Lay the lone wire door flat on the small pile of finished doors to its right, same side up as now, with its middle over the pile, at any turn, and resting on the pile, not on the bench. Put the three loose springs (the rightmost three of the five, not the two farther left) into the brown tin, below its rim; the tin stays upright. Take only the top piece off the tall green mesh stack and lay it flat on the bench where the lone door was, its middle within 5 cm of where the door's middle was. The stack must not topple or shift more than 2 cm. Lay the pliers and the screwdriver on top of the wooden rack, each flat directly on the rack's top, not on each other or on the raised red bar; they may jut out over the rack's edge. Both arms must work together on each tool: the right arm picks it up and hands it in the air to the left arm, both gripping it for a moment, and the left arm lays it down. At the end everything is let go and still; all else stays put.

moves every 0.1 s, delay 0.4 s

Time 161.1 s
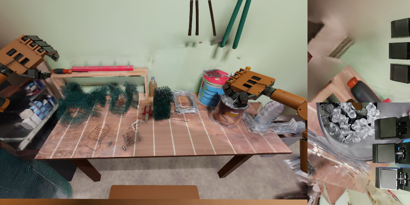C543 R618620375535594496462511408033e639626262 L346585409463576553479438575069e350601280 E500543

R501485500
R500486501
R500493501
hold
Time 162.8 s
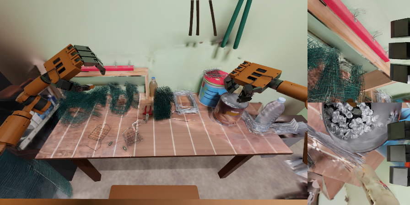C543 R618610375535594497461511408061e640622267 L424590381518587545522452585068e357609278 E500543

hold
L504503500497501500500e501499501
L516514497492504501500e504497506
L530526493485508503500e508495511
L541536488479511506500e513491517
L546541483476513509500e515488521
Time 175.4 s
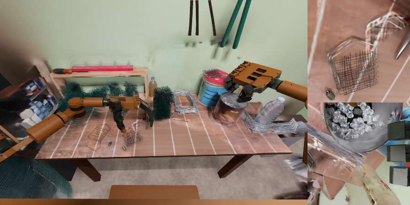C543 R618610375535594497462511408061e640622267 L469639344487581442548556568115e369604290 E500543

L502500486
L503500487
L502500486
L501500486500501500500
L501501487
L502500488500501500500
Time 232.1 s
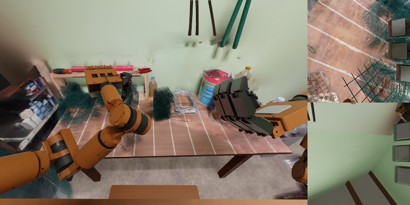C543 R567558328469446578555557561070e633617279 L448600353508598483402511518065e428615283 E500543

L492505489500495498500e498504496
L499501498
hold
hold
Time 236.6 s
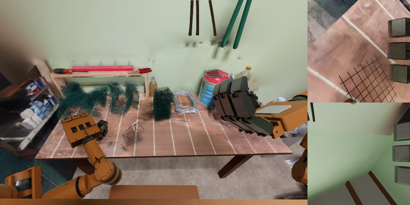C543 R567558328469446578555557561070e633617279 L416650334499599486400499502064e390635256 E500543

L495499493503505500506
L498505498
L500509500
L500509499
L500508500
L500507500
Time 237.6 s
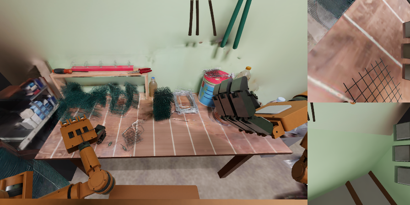C543 R567558328469446578555557561070e633617279 L415653332500600491400501508092e385635252 E500543

L500503498
L499504498499499500494
L499501499499500500493
L499501498
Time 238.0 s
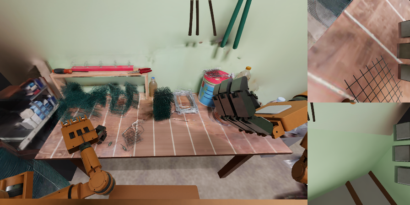C543 R567558328469446578555557561070e633617279 L416653332500600492400501508081e385635252 E500543

L498502498 B500500494
L498502498
L499501499
L499497499
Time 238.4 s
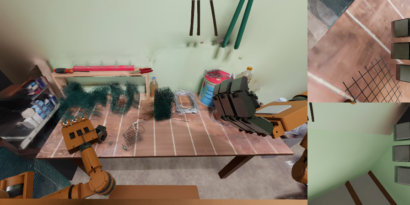C543 R567558328469446578555557561070e633617279 L417653332502600493400502508071e385635252 E500543

L499493499
L500490499
L500487500
L500492501
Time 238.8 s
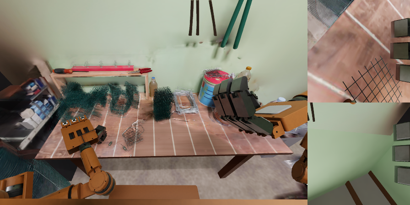C543 R567558328469446578555557561070e633617279 L416653332501600492400501508071e385635252 E500543

hold
hold
hold
R500500500500500500516 L500494499500500500516
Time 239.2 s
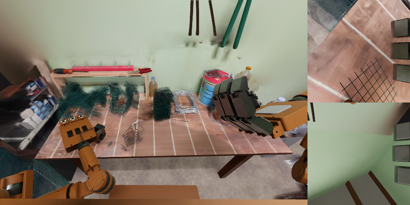C543 R567558328469446578555557561070e633617279 L415650331500600490400500508070e385635253 E500543

R500500500500500500516 L500488498500500500516
L500486498
L500486498
L500486498
L501487499
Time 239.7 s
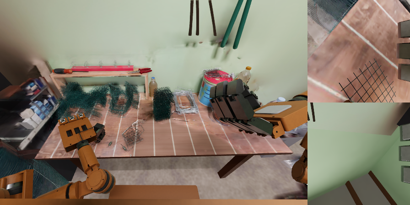C543 R567558328469446578555557561085e633617279 L415648331499599490400500508085e385635254 E500543

R500500500500500500515 L501487497500500500516
R500500500500500500515 L500487494500500500516
L500488493
L500489494e500496509
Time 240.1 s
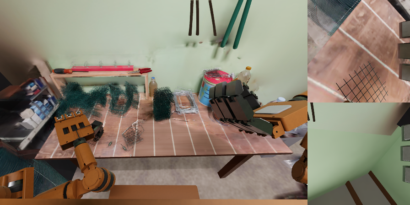C543 R567558328469446578555557561086e633617279 L415643330499599490400500508085e386634255 E500543

L500489495e500496511
L500489495
L500491495
R500500500500500500515 L501492496500500500516
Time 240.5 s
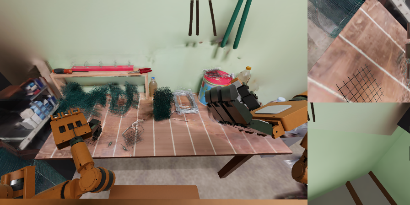C543 R567558328469446578555557561100e633617279 L415637328499599490400500508100e387634257 E500543

R500500500500500500515 L501492497500500500516
L500493497
L500494497e499496509
L500494497e499495511
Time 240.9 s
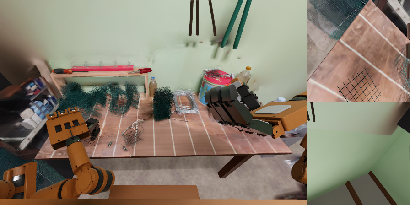C543 R567558328469446578555557561105e633617279 L415633326499599490400500508106e387633260 E500543

L500494498
L500496498
L500496498
L500496498
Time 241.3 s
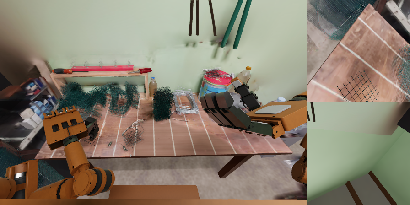C543 R567558328469446578555557561114e633617279 L415630324499600490400500507115e388632262 E500543

L500497498
L500497498e499495509
L500497499e499494511
L500497499
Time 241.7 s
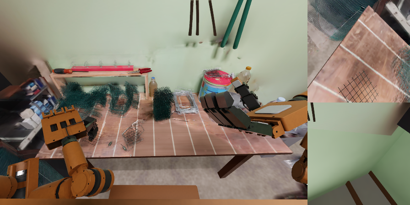C543 R567558328469446578555557561114e633617279 L415628323499599490400500508115e388632264 E500543

L501498499
L501498499
L500497499
L500497499e499496507
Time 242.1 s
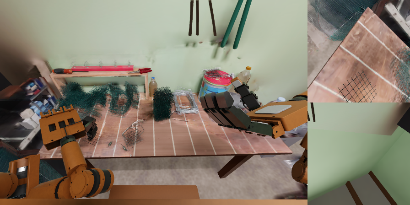C543 R567558328469446578555557561114e633617279 L415627323499600490400500507115e388630266 E500543

L500498499e498495508
L500498499
L500498499
L500498499
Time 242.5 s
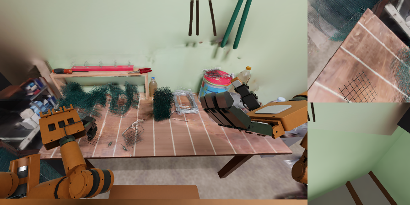C543 R567558328469446578555557561114e633617279 L415626322499599490400500508115e388630267 E500543

L500498499
L500498499
hold
hold
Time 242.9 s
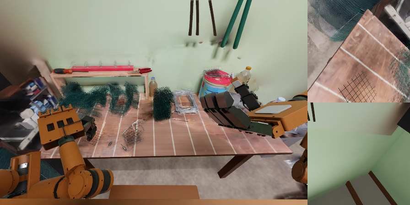C543 R567558328469446578555557561114e633617279 L415625322499600490400500507115e388629269 E500543

hold
hold
hold
hold
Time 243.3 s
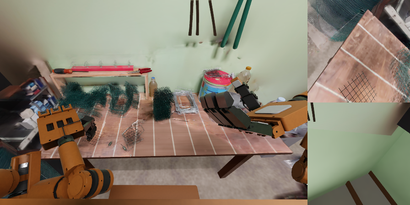C543 R567558328469446578555557561114e633617279 L415625322499599490400500508115e388629269 E500543

hold
hold
hold
hold
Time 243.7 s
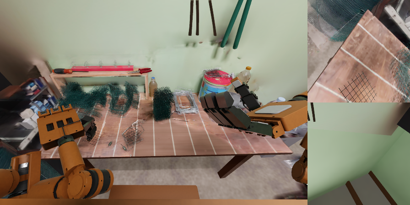C543 R567558328469446578555557561114e633617279 L415625322499599490400500508115e389629269 E500543

hold
hold
hold
hold
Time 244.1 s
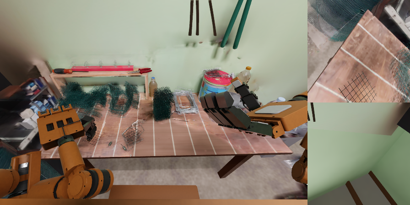C543 R567558328469446578555557561114e633617279 L415625322499599490400500508115e389629269 E500543

done
